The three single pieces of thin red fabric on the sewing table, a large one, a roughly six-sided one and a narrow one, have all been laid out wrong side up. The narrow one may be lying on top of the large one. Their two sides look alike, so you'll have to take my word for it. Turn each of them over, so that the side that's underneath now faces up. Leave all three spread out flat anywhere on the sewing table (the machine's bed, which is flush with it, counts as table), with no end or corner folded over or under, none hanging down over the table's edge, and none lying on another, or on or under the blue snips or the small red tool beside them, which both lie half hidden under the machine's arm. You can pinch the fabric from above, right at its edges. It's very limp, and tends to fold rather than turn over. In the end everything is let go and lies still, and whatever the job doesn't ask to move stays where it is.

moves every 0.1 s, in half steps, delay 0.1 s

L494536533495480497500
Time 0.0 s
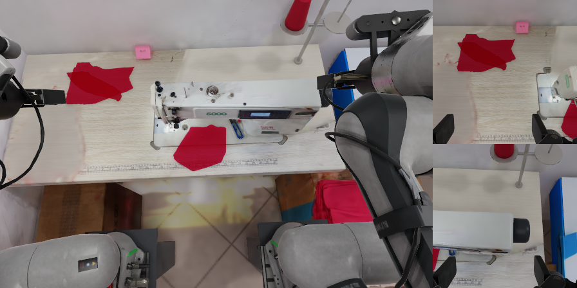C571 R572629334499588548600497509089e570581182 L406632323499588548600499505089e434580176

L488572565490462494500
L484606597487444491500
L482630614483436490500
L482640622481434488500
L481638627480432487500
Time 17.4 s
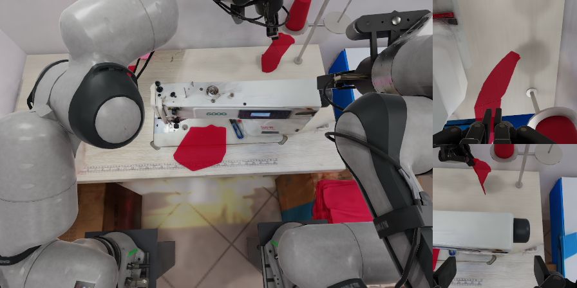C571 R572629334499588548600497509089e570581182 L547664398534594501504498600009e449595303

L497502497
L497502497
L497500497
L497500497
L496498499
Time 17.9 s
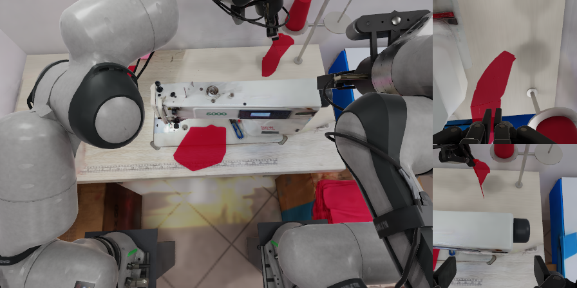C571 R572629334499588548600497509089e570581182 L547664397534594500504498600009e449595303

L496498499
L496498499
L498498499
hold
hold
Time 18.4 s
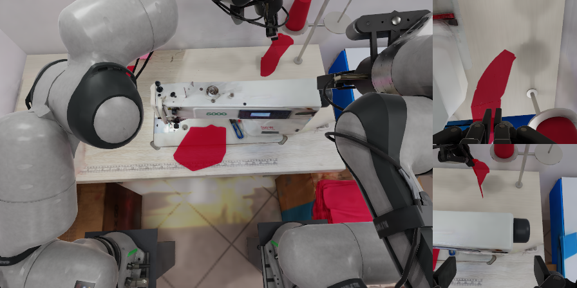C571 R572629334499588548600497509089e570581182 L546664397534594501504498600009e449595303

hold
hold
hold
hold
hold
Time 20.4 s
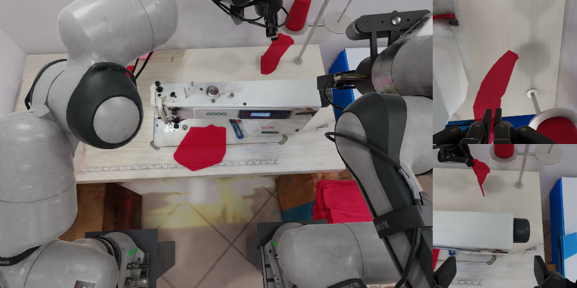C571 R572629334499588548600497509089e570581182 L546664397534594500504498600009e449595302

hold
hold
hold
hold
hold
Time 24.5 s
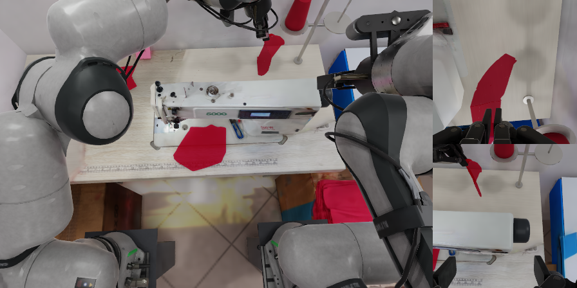C571 R572629334499588548600497509089e570581182 L541668400535593501504497600009e445593303

L395532467499502496492
L397536462501502496492
L405540460500502494492
L413548458500502492492
L417552459500502492492
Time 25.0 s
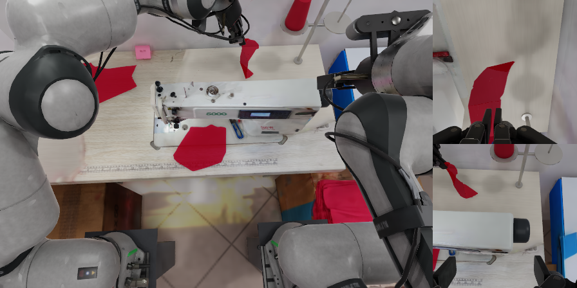C571 R572629334499588548600497509089e570581182 L521676401540592502503497600009e432587301

L424552462499502490492
L427552463501502489492
L429552465501502487492
L431550466501502487492
L432550468501504487492
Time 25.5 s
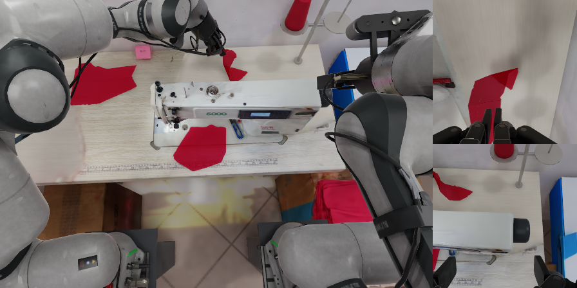C571 R572629334499588548600497509089e570581182 L506688399546589502503497600009e422585301

L437550471502504485492
L442552474502504485492
L444554475502502483492
L446554477502502483492
L449550480501502481492
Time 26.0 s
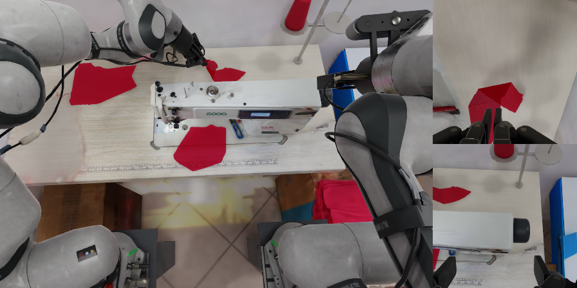C571 R572629334499588548600497509089e570581182 L490700397552585502502496600009e412588301

L450548482501504481492
L448548484501504481492
L451546486503502481492
L451542488502502477492
L449538488503502472492
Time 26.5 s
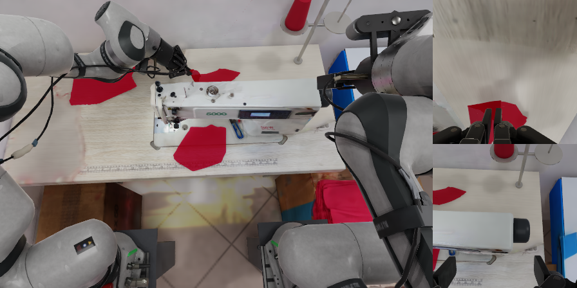C571 R572629334499588548600497509089e570581182 L476712396560580502502496600009e400594302

L463526491504502474492
L463516493503502464492
L467504494504504458492
L478494495503504462492
L475496498504504466492
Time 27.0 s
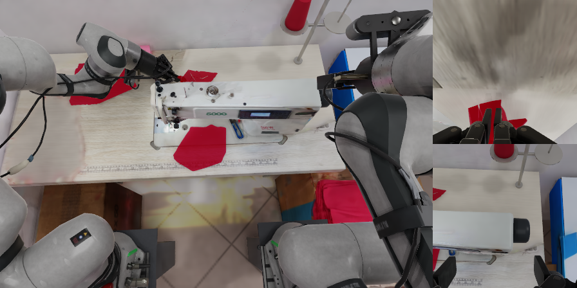C571 R572629334499588548600497509089e570581182 L465719395570571503501495600009e388603302

L477498500503504472492
L481500499502504477492
L489500499504504483492
L490498501503504487492
L488498501503504489492
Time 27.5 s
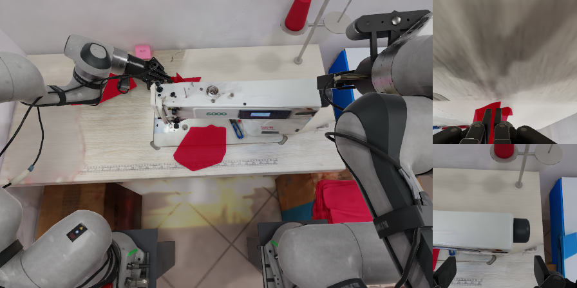C571 R572629334499588548600497509089e570581182 L459721394581559504499495600009e378612299

L486500502504504491492
L484500500502504491492
L481502499502504491492
L481504497502504493492
L485502498503504495492
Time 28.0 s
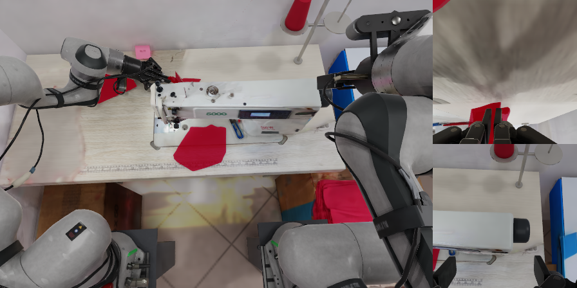C571 R572629334499588548600497509089e570581182 L456721394583555504500494600009e376615299

L491502496
L495502495
L497500495
L499500494
L499500494
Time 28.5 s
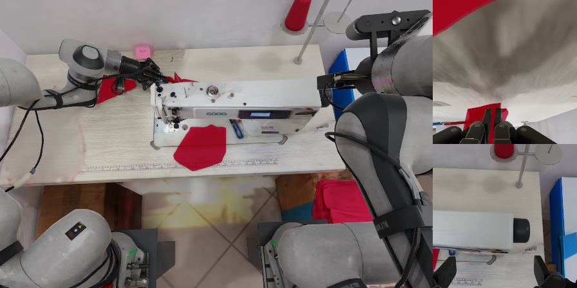C571 R572629334499588548600497509089e570581182 L455721395584554504500494600009e375616298

L499500496
L499500496
L499500496
L499500496
L499500496
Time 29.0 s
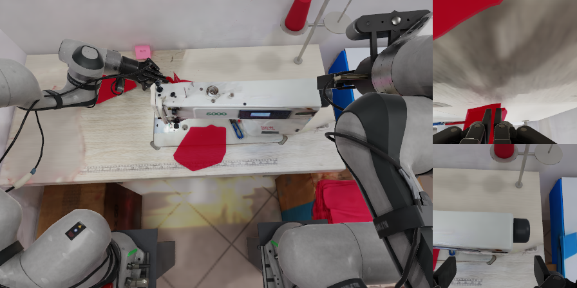C571 R572629334499588548600497509089e570581182 L455721395585553504500493600009e375617298

hold
hold
hold
hold
hold
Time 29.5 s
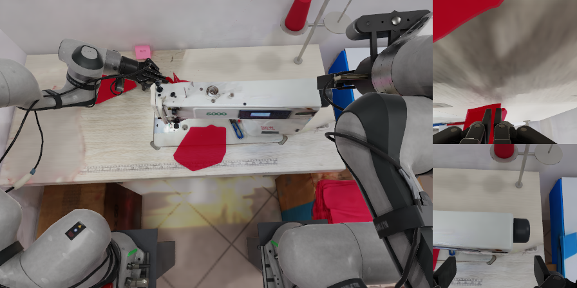C571 R572629334499588548600497509089e570581182 L454722394585553503501492600009e375617298

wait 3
L500492498
L496486499499498502492
L473484499497498519492
L452480498498498533492
L431478497497500546492
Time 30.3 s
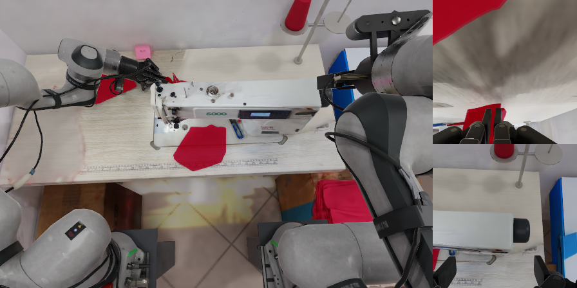C571 R572629334499588548600497509089e570581182 L454721394584554503501493600009e375616298

L418478496498498556492
L408480495500498539492
L408482497502498522492
L414486495501496506492
L440490493
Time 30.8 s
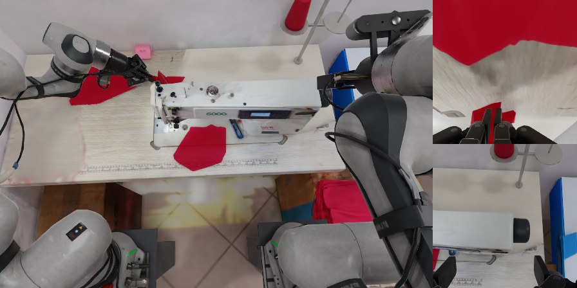C571 R572629334499588548600497509089e570581182 L441720394571570502503494600009e378605296

L453488495502500493492
L464488503504500491492
L471488507504502491492
L477486514504500491492
L482486517506500490492
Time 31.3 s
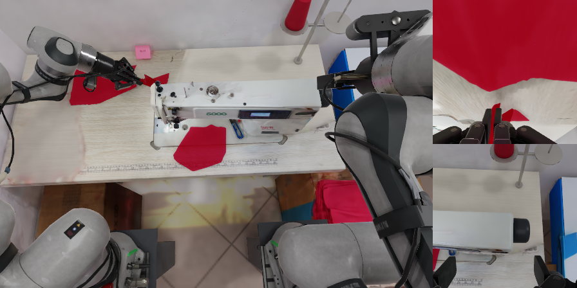C571 R572629334499588548600497509089e570581182 L429721391572569501502496600009e374605293

L486486516506500490492
L487486516506500490492
L487486516506498490492
L486486516506498490492
L492486517504498491492
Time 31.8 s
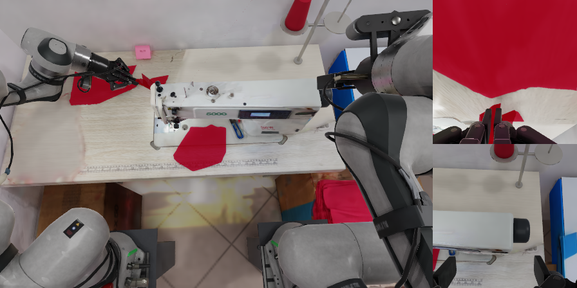C571 R572629334499588548600497509089e570581182 L425721391574567501503496600009e373607293

L496486516504498493492
L502486516504498493492
L504486517505498495492
L504484517505498495492
L504484517505498495492
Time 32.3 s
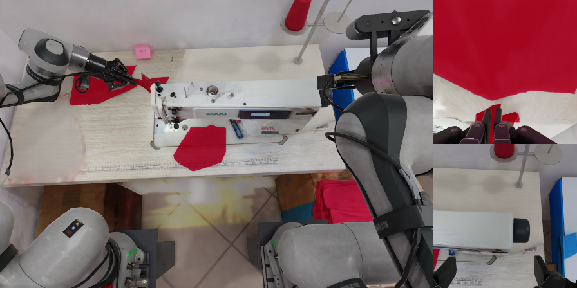C571 R572629334499588548600497509089e570581182 L424721391575566501502496600009e372608292

L506486515505498495492
L507488513
L506492507
L505494503
hold
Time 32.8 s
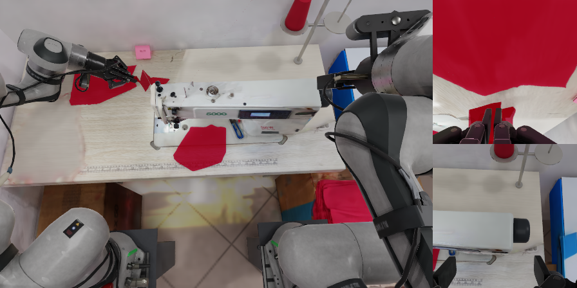C571 R572629334499588548600497509089e570581182 L424719393577564503501494600009e372608293

hold
L497498497
L497500495
L497498497
L499498496
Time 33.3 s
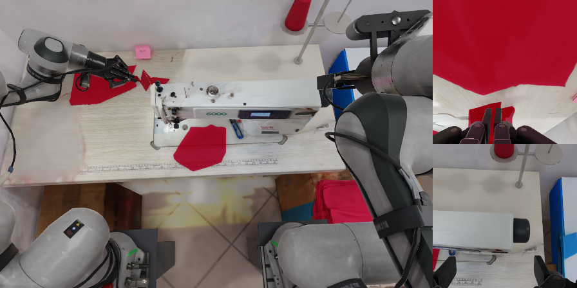C571 R572629334499588548600497509089e570581182 L424719394577564503501494600009e373608293

L499498496
L499498496
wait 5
L505460497499502511492
L510418498499502521492
L514378498497502530492
L520352497497500536492
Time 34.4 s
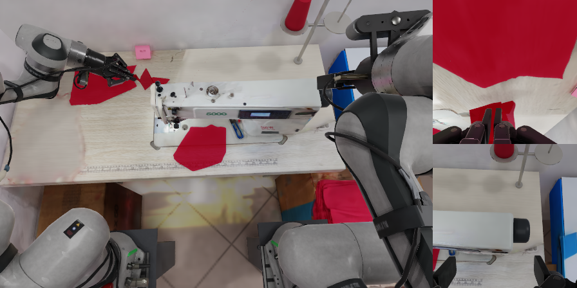C571 R572629334499588548600497509089e570581182 L424715394574567502503493600009e375603292

L527342491494498543492
L533340485495498545492
L537342482495498547492
L537344482496496549492
L545360482496496549492
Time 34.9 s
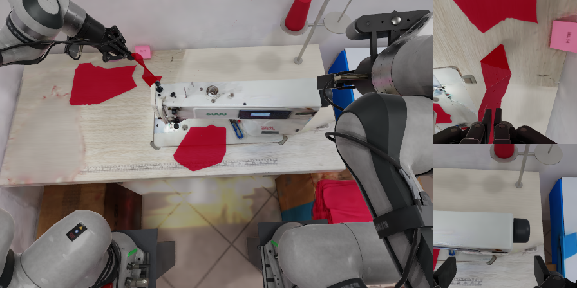C571 R572629334499588548600497509089e570581182 L431685395557582501505495600009e391580285

L550376485496496549492
L578414488496496542492
L604444494497496536492
L628474500497496530492
L642492505498498525492
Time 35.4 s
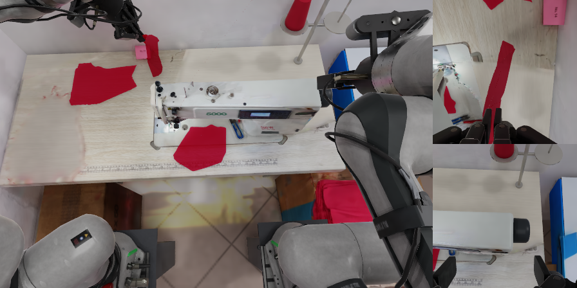C571 R572629334499588548600497509089e570581182 L448662392537593500506497600009e410566277

L648502512499498519492
L651504523501496510492
L653506533503496503492
L657512542504494499492
L661518547503494497492
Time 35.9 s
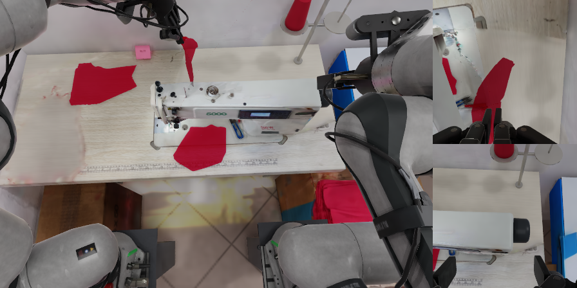C571 R572629334499588548600497509089e570581182 L478660389529596498507500600009e420566280

L666520550503494497492
L670522551503496497492
L672522551505496495492
L666522552505494495492
L658524552503494495492
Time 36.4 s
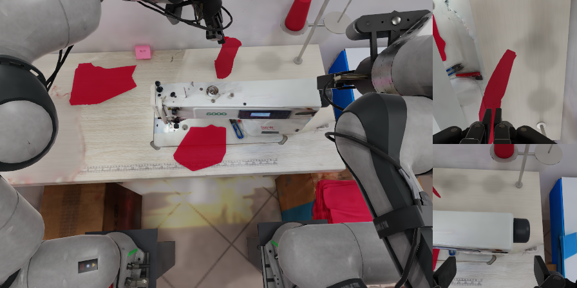C571 R572629334499588548600497509089e570581182 L509660389531595498508500600009e429572288

L643524552503494495492
L635526552503494497492
L618528548501492498492
L607530545500492500492
L589530541500494500492
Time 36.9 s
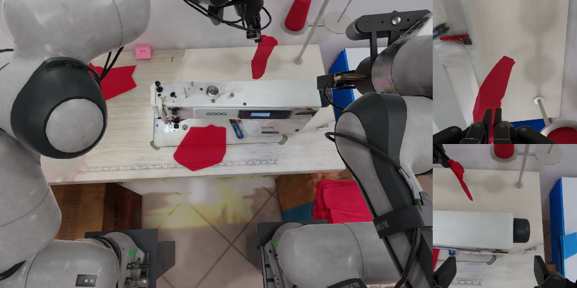C571 R572629334499588548600497509089e570581182 L533660391534594499508498600009e440581295

L574530541500494502492
L547530538500492502492
L522528536499492502492
L505528534499492504492
L494528533499492504492
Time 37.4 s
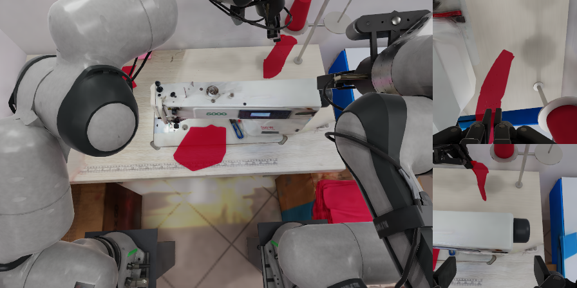C571 R572629334499588548600497509089e570581182 L547660393536593499508498600009e449589299

L493528531501492504492
L494530526501492504492
L499528521501494504492
L503520514
L506508507
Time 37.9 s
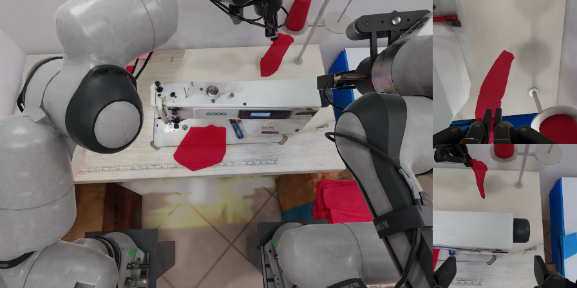C571 R572629334499588548600497509089e570581182 L546663396534594500505498600009e449592300

L504500501
L501494498
L497492497
L497496497
L495498495
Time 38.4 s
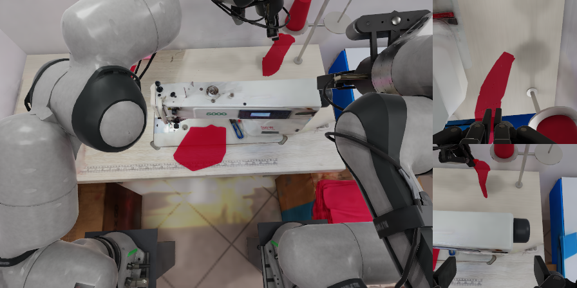C571 R572629334499588548600497509089e570581182 L547664397534594501504497600009e450594301

L495500495
L495500495
L495500495
L495500495
L495500495
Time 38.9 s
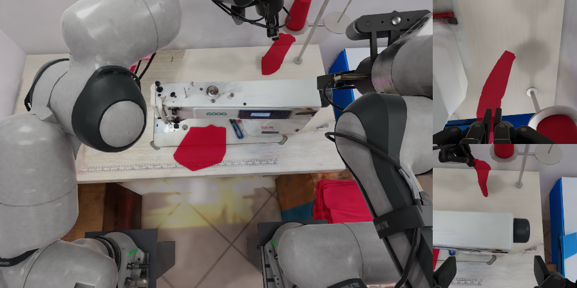C571 R572629334499588548600497509089e570581182 L547664397534594501504497600009e450594301

L495500495
L495500495
L497500497
hold
hold
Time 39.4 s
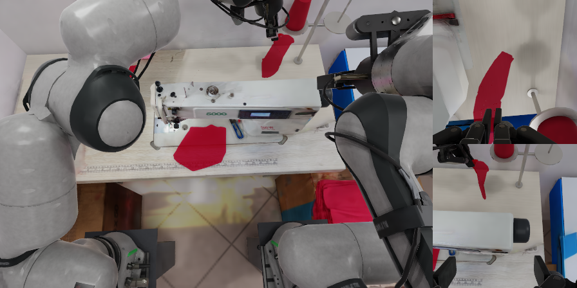C571 R572629334499588548600497509089e570581182 L547664397534594501504498600009e450594301

hold
hold
hold
hold
hold
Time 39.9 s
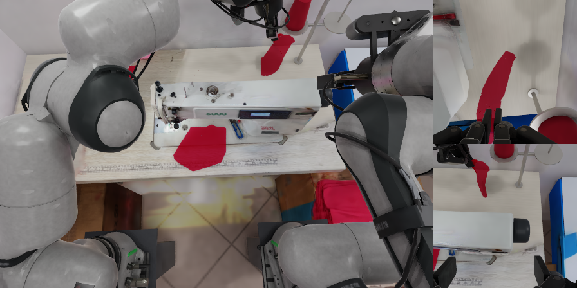C571 R572629334499588548600497509089e570581182 L546664396533594501505498600009e450593301

hold
hold
hold
hold
hold
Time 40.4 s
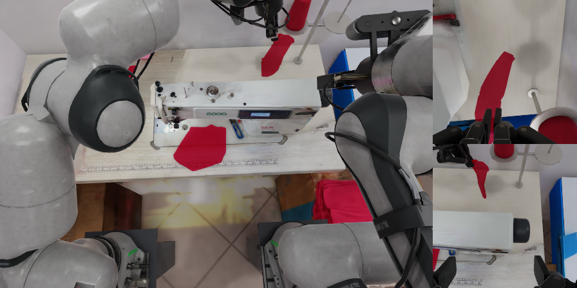C571 R572629334499588548600497509089e570581182 L546664396533594501505498600009e450593301

hold
hold
hold
hold
hold
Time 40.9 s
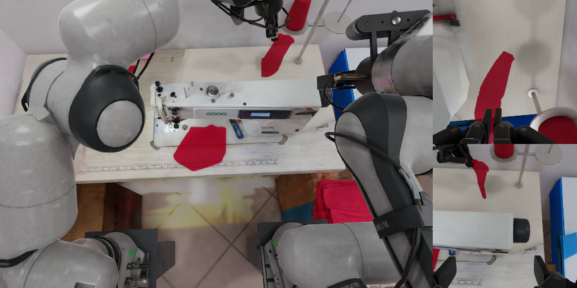C571 R572629334499588548600497509089e570581182 L546664396533594501505498600009e450593301

hold
hold
hold
hold
hold
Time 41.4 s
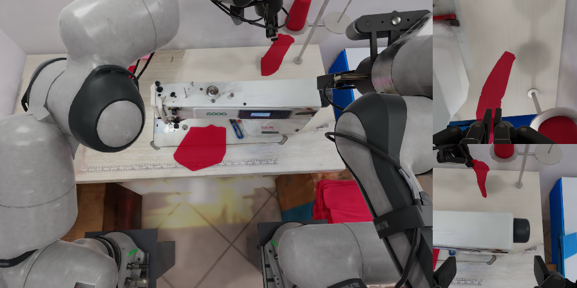C571 R572629334499588548600497509089e570581182 L546664396533594501505498600009e450593301

hold
hold
hold
hold
hold
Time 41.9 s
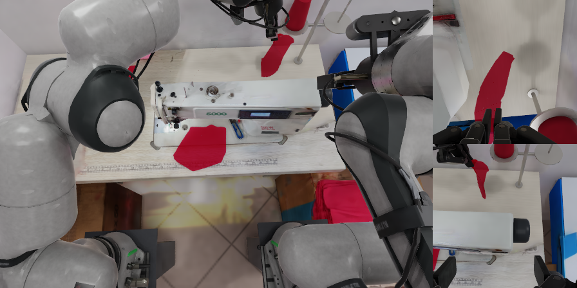C571 R572629334499588548600497509089e570581182 L546664396533594501505498600009e450593301

hold
hold
hold
hold
hold
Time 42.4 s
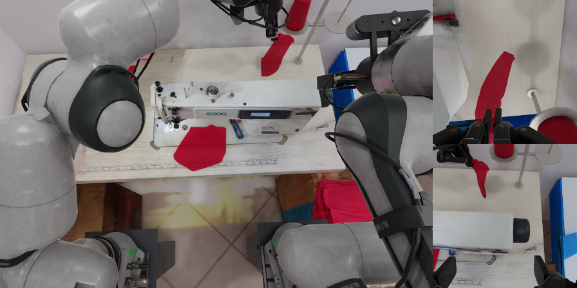C571 R572629334499588548600497509089e570581182 L546664397533594501505497600009e450593301

hold
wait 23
L471508499
L442516498500500498492
L431520495
L408524488
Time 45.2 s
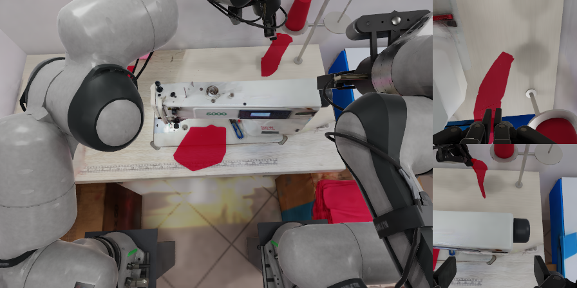C571 R572629334499588548600497509089e570581182 L546664398534594501504497600009e449593301

L398524479498502500492
L408518472
L409522466500502498492
L410528463500502494492
L415532460500502494492
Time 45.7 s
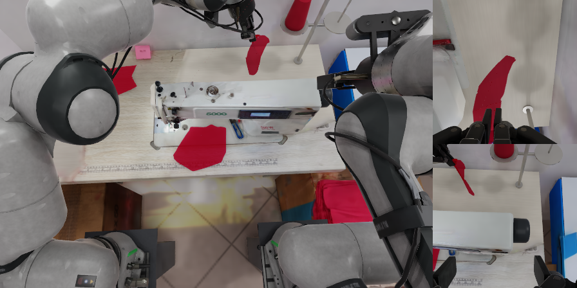C571 R572629334499588548600497509089e570581182 L530670401537593501504498600009e440588301

L411540461500502492492
L411544461499504490492
L418542461499504490492
L418544461501502487492
L418544461501502487492
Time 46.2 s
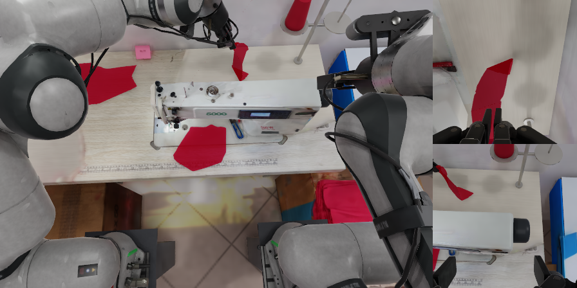C571 R572629334499588548600497509089e570581182 L514680400544590500503498600009e429584299

L422540462501502487492
L422540462501504487492
L425538464503504487492
L429538467503504487492
L432540470503504487492
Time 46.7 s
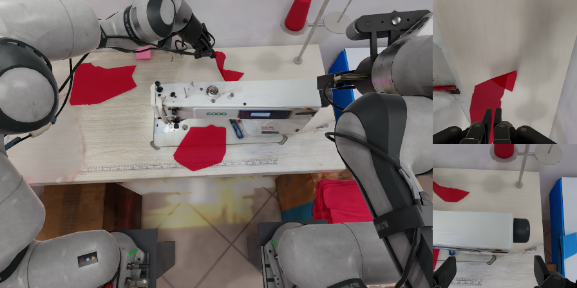C571 R572629334499588548600497509089e570581182 L498689398552585501503497600009e418584299

L435542471502504485492
L440542476502502483492
L441544478502502483492
L439544481502502483492
L444540481502504483492
